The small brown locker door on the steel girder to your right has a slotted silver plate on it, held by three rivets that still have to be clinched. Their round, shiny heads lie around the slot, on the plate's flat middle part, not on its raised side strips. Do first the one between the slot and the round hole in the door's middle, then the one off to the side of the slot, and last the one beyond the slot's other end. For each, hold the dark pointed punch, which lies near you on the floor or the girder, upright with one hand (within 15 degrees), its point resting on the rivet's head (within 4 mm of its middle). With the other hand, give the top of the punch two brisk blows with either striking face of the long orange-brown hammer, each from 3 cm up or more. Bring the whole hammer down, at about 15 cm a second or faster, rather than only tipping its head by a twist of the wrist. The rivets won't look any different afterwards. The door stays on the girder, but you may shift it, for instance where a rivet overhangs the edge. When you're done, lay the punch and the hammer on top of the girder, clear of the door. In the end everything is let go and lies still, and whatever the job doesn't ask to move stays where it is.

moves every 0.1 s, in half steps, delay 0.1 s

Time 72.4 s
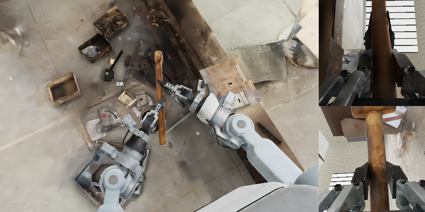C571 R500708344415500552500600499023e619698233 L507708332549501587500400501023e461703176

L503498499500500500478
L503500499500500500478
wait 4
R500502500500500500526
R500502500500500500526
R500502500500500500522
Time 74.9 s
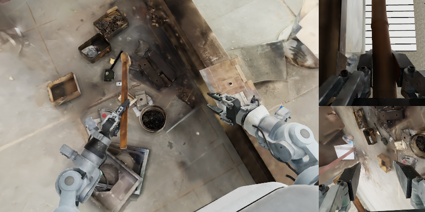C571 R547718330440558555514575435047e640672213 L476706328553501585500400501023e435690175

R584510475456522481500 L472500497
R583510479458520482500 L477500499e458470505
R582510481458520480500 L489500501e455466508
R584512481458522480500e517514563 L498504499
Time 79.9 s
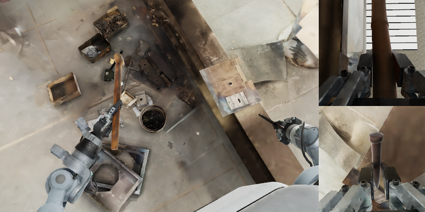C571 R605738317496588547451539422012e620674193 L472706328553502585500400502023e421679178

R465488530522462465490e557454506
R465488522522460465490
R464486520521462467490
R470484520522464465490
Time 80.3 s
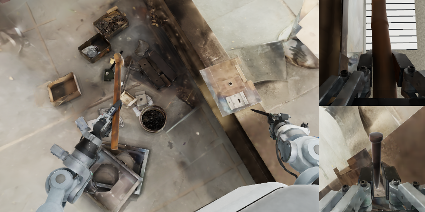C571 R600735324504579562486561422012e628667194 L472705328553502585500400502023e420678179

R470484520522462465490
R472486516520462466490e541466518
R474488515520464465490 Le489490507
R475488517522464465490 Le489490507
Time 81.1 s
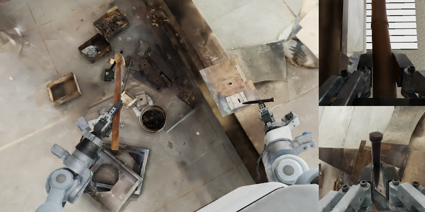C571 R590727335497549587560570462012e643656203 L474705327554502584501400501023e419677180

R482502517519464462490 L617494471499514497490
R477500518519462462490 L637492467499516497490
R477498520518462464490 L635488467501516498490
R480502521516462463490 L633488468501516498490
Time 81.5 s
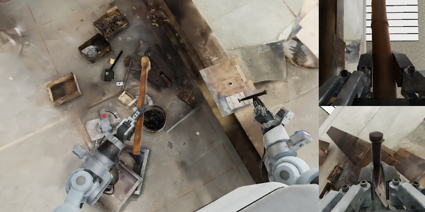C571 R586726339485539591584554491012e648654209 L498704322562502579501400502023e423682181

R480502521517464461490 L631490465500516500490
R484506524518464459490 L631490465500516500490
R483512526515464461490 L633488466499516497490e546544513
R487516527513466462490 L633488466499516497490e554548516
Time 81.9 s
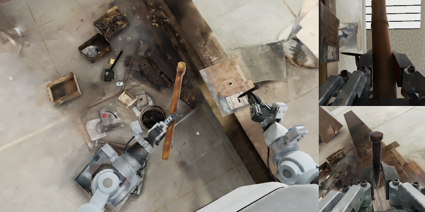C571 R582727344471534589594528520012e654652219 L523703317570502572502400502023e430689184

R489518526510470463490 L631488465499516497490
R491516522508476469490e511500537 L631492467501516498490
R493512521508480477490e508502528 L633494468501516498490
R496508513505486485490 L625506480499512497490
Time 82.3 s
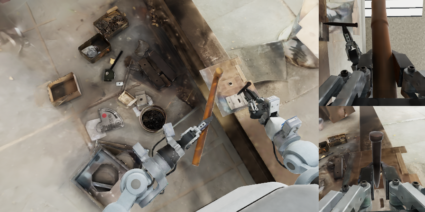C571 R581730347463536586593507537012e657651227 L546701312576502565501400501023e439697187

R499504510503492491490 L614516491498508499490e573540528
R498500506 L591524498e567534520
R499498504 L575524497
L549522499
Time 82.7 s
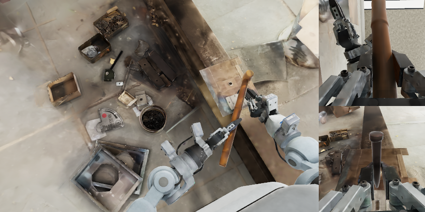C571 R581731349461537584591501542012e658650230 L567704312578502562501400501023e453704193

L535516497
L518510496
L511504493
L506502494
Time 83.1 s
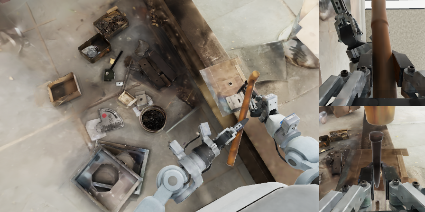C571 R580731349461537584591501542012e658650230 L571705312579502562501400502023e456705194

L506502494
L506502494
L506500494
L504500495
hold
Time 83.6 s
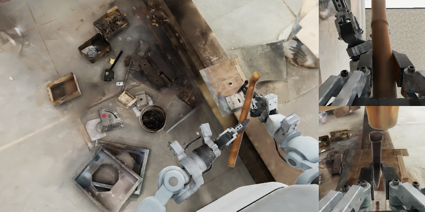C571 R580731349461537584591501542012e658650230 L572706311579502561501400502023e456705194

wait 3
R497504497 L497502501
R495508496 L496506505
R496516494 L494512506
R497518495 L491516508
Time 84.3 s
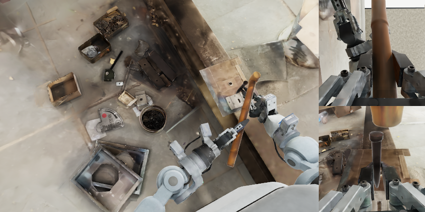C571 R579732349460537584590501543012e658651230 L571706311579502561501400502023e456705195

R501516498 L491516508
R501514498 L492518506
R503512499 L495514503
R501510496 L497510503
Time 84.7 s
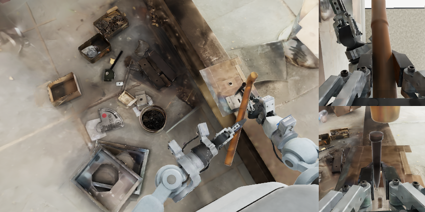C571 R579735348460537584591501542012e657653231 L570709312579502561501400502023e455705195

R501506498 L499504502
R501504496
R501504496
R501504496
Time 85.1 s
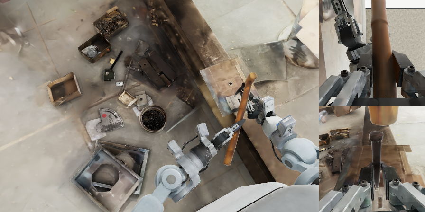C571 R579735349460536584591501542012e657654231 L570710313579502561501400502023e455705195

R501504496
R501504496
R501504496
R501504498
R501504498
R501504498
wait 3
L491466503
L484432505
L486436504
L496468501
L499564497
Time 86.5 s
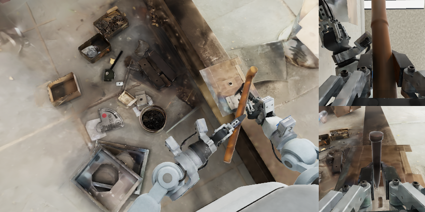C571 R579735348460536584591501542012e657654230 L568701314579502562501400502023e454705195

L501630498
L501616496
L501552496e511504493
L501452498e506502487
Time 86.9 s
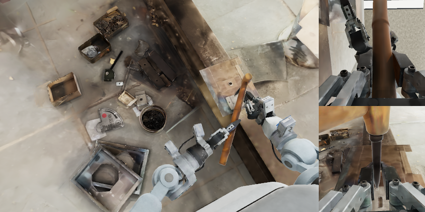C571 R579735348460536584591501542012e657654230 L568715314579500561500400500023e455705195

L499388496
L499402496
L499446497506500496490
L498564499
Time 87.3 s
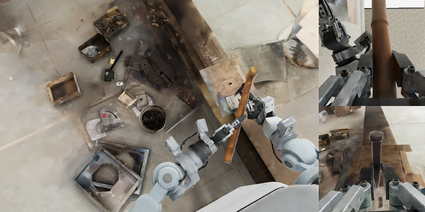C571 R579735348460536584591501542012e657654230 L568701313579502561501400501023e456705194

L498632499
L501618496495500503490
L501552496
L501450498
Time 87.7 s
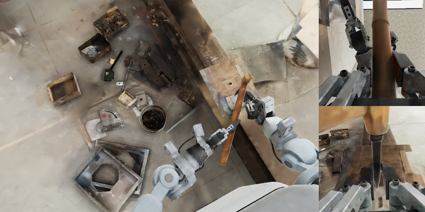C571 R579735348460536584591501542012e657654230 L568715314579499562499400500023e457706194

L499386496
R501490496 L501402490e506500487
R501478492 L502446486e508500484
R496478475 L501508473
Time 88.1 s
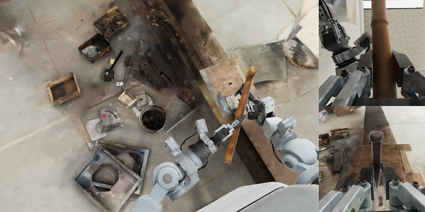C571 R579735347461537584591501542012e657653230 L568701313579501562500400501023e457705192

R487480464 L501520460
R486488466 L504522457
R489494475 L505526460
R494498492 L504528476
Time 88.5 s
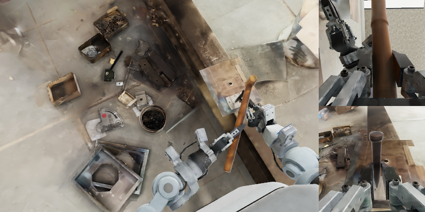C571 R578734340461538584591501542012e657650226 L568705305579501562501400501023e456704187

R496500501 L502530488
R498500506 L499526496
R499502504 L499520496
L501510496
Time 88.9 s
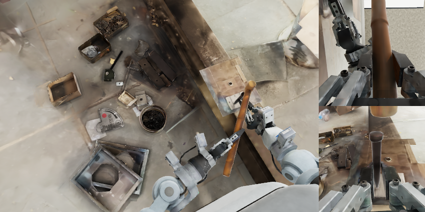C571 R578735339461537584591501542012e657651225 L568709304579501562500400501023e455704185

L501504496
hold
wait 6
R501494504 L501492503
R500486506 L501486504
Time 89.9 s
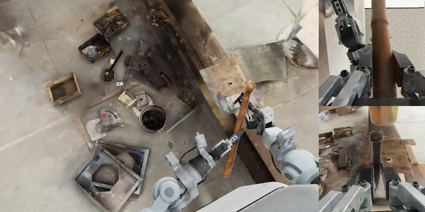C571 R577735340460537584591501542012e657651225 L568710304579501562501400501023e455704185

R500488506 L501490504
R500490506 L500496506
R499494508 L499504508
R499496508 L499508508
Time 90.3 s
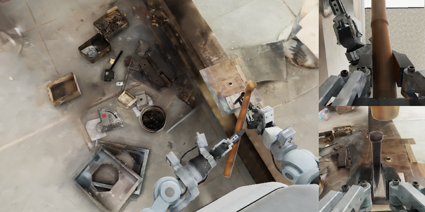C571 R578735339461538584591501542012e657651225 L568709304579501561501400501023e455704185

R500498506 L498510506
R501502504 L499508504
L499504502
hold
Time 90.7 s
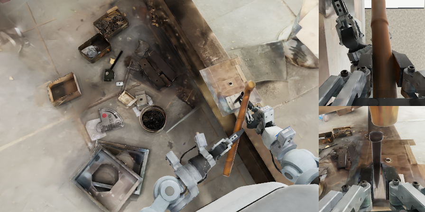C571 R577735340461537584591501542012e657651226 L568710305579501562500400502023e456704186

hold
hold
L492464506
L483426507
L485434508
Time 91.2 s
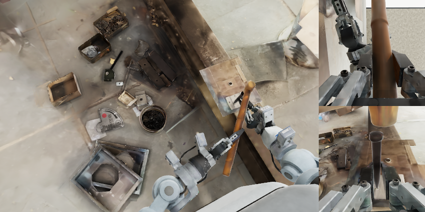C571 R577735340461537584591501542012e657651226 L567705305579503561501400503023e455704186

L495468503
L500566500
L501630498
L499616497494500504490
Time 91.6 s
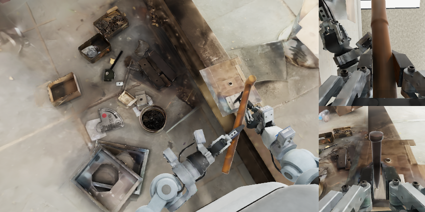C571 R577735340461537584591501542012e657651226 L566707306579499562499400499023e455704186

L499552497495500503490e513502494
L500452500e511500487
L499388497
L499402497
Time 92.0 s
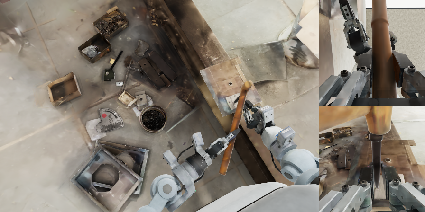C571 R577735340461537584591501542012e657651226 L566708306579503562502400503023e456704185

L500448500
L498566499
L498632499
L501616498494500504490e516504495
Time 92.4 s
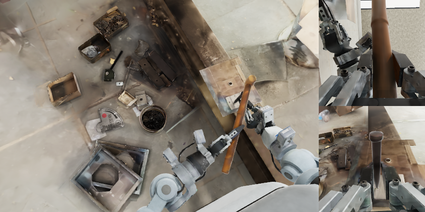C571 R577735340461537584591501542012e657651226 L566707306579498562499400499023e457704185

L501552498494500504490e515504494
L498452499
L496388499
R504488499 L501404498501504498490
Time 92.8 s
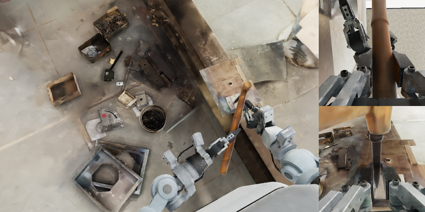C571 R577735340460537584591501542012e657651226 L566711306579503562502400503023e458704184

R508478501 L506448500504508495490
R525478500 L511508504500514500490
R539480504 L517520506499518502490
R539490504 L520526509499518502490
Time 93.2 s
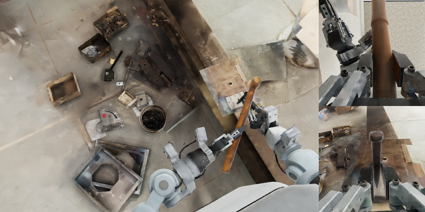C571 R582734339461538584591501542012e658647225 L569703306584501554501400501023e456705189

R532496504 L521530507500514500490e475498555
R513498504 L513532504500508500490e472494541
R504502506 L506536500
R496500505 L503528499
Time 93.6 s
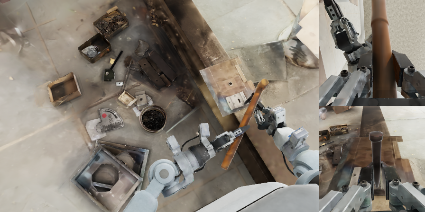C571 R587735339461538584591501542012e658645225 L572707306588501548501400501023e454705196

R497502503 L500520500
L499510502e485496512
L499504502e485496512
hold
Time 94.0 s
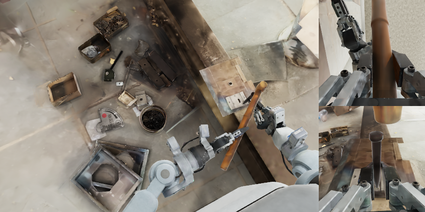C571 R586735339461537584591501542012e658646225 L572710306588501548501400501023e453704197

hold
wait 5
L489466501
L479430501
L484436503
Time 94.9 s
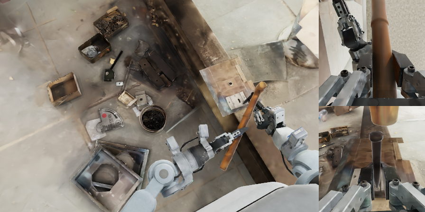C571 R586735339461537584591501542012e658646225 L571708306588503548502400503023e451704198

L496468501
L501564498
L501630498
L501614496495500503490
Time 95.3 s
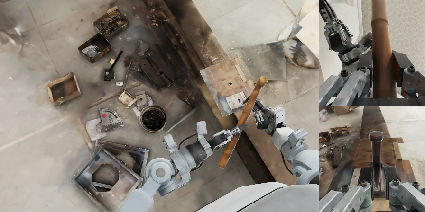C571 R586735339461537584591501542012e658646225 L569707307588499548500400499023e450703198

L501550496495500503490
L501452498
L501388496
L501404496
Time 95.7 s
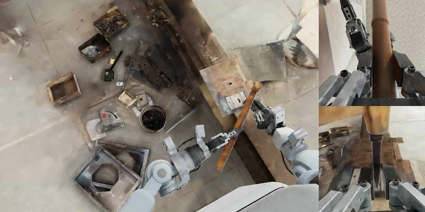C571 R586735339461537584591501542012e658646225 L569711307588503548502400503023e451704198

L501448498e490496505
L498562499e495498503
L500630500
L501614498495500503490
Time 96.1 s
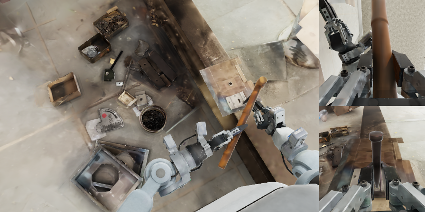C571 R586735339461537584591501542012e658646225 L569707307588499548500400499023e449703198

L501550498495500503490
L501452498
L501388496
L501402496
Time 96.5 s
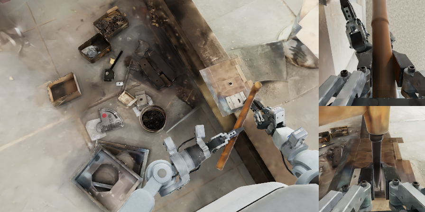C571 R586735339461537584591501542012e658646225 L569708306588504548503400504023e450703198

L501448498505500497490
hold
hold
hold
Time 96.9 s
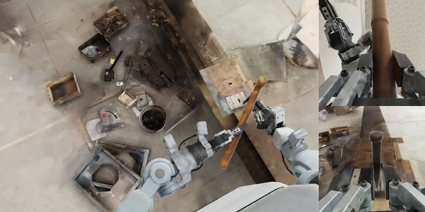C571 R586735339461537584591501542012e658645225 L569702306588502548502400501023e449703198

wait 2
R500482500 L489500509501496498490
R500464500497502501490 L477504518501494498490
R504462495484516511490 L448514537500486500490
R504466495472526522490 L423522555499480502490
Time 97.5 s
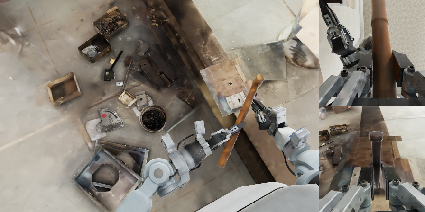C571 R588733338464542583593506537012e659642223 L565702309585501552500400501023e448702197

R501478490467530525490 L409524565499478502490e477488492
R503484492467530525490 L410524563500478500490
R503486492468530525490 L410524563499478502490
R504486493468530525490 L412524564497478501490
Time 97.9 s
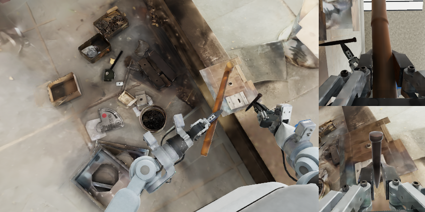C571 R590734334473557577595527513012e658638220 L549705320578501563500400501023e445701195

R504488493467530525490 L412522562500478500490
R506488496467530523490e488516479 L410522561500478500490
R505486497470530522490e487526481 L414524558499480502490
R506484502471530524490 L419520555499480502490e513506500
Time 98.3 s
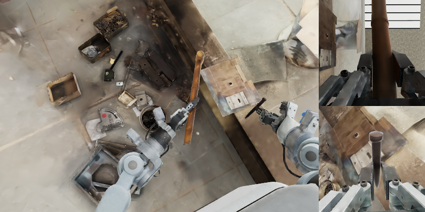C571 R592735329479575562587543477012e657640217 L530710333566501575500400502023e444701195

R506486502469530523490 L434514546500484500490e515508501
R510488501468532521490 L448514537500488500490
R508488503469530523490 L467512523499492502490
R509488503469530523490 L477506518499494502490
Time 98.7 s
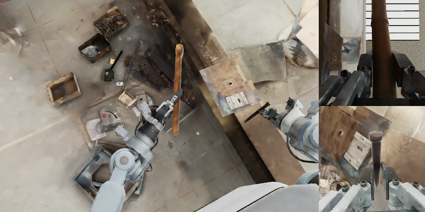C571 R592735325476586545570547447012e656645217 L520713341559502581500400502023e445701195

R516494501468532521490 L491500510
R516494503468532521490 L494500504
R516496501468532521490 L497500503
R518496502466532520490 L497500503
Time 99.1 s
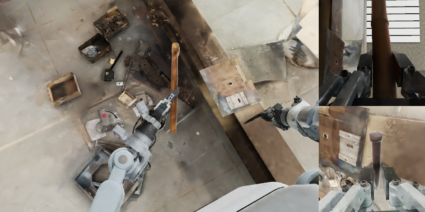C571 R594736322469591527547539421012e655651222 L519713341558502581500400502023e445701195

R517504499465532522490e485556520 L497500503
R517512499466532520490e476570515 L497500503
R509538505478524516490 L497500503
R506564508491512510490
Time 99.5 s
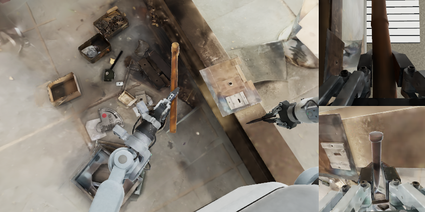C571 R596739320460591512525524406012e653660225 L518713342558502581501400502023e445701196

R501556503495506503490e473550498
R501536503e469552492
R492512510
R497506508
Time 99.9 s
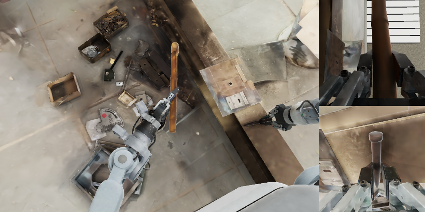C571 R596748320460591511523521405012e649666226 L518713342558502581501400502023e445701196

R498502506
R498502506e483524494
R501500504502500501514e480526491
R501498504502502501512
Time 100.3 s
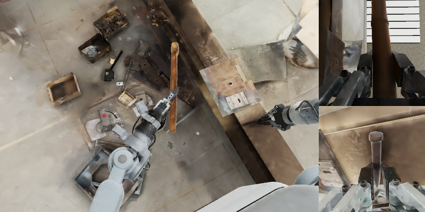C571 R596749320459590511523522405012e648669225 L518713342558502581501400502023e445701196

R504498501500502500510
R501496504
R501496503
R501496504
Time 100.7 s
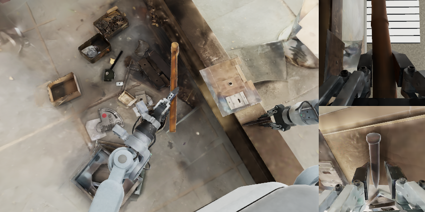C571 R596749320459591511523522405022e646670225 L518713342558502581501400502023e445701196

R501496503
hold
hold
hold
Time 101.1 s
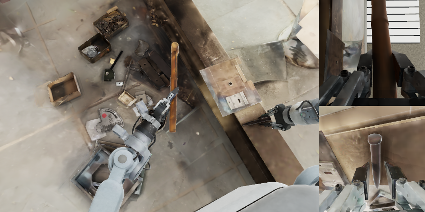C571 R596749320459591512522522405022e647670225 L518713342558502581501400502023e445701196

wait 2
R500496500500500500505
R500492500500500500505
R500476500500500500506
R500462500
R487424508508500501512
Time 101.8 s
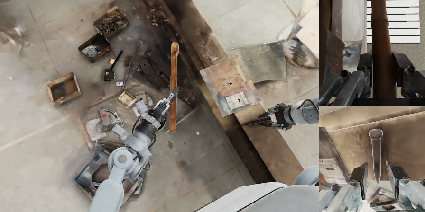C571 R596744320459590511522522405029e646670223 L518713342558502581501400502023e445701196

R472392516516498503511
R437410530535498507523
R412442543549498512517
R394466534550496514511
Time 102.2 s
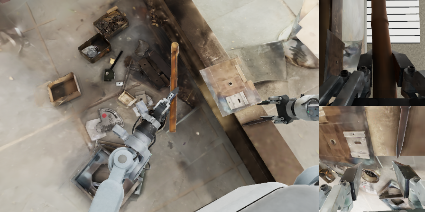C571 R586728327455584531521544413052e642672217 L518713342558502581501400502023e445701196

R392470540552496515500
R389472537549496516500e416542441
R389472537549498518500e425534452
R388472539551498519500
